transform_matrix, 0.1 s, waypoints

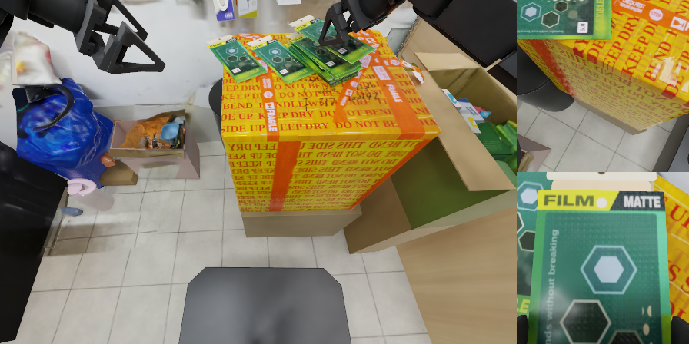R 727 -146 72, 45 37 -82, 64 -77 0, 83. L 573 215 125, 36 -58 -73, -86 -50 -2, 99. Base. Camera 219 26 327, 50 0 -87, 1 -100 0
right matrix: 0.627 0.639 0.445 0.727 0.522 -0.769 0.369 -0.146 0.578 0.001 -0.816 0.072; gripper: 0.083
left matrix: 0.357 -0.863 0.357 0.573 -0.637 -0.504 -0.583 0.215 0.683 -0.019 -0.730 0.125; gripper: 0.099
base: 0.000 0.000 0.000

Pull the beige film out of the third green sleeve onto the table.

right matrix: 0.508 0.774 0.378 0.694 0.634 -0.633 0.443 -0.174 0.582 0.014 -0.813 0.076; gripper: 0.077
left matrix: 0.225 -0.947 0.231 0.588 -0.700 -0.322 -0.637 0.186 0.678 -0.018 -0.735 0.109
base: 0.000 0.000 -0.001
